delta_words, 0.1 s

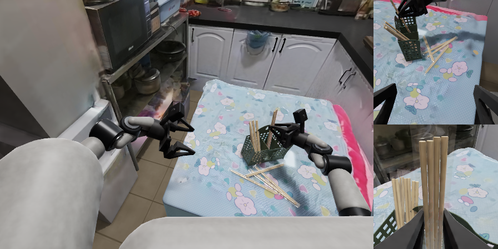R 353 541 517, -56 26 79, 82 5 57, 20. L 14 447 369, 89 45 1, 1 1 -100, 89. Base. Camera 730, 0 71 70, 100 0 0

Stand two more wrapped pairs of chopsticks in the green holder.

R right 1 down 14 near 4 tipaway 0 close 6 L right 0 B500500500
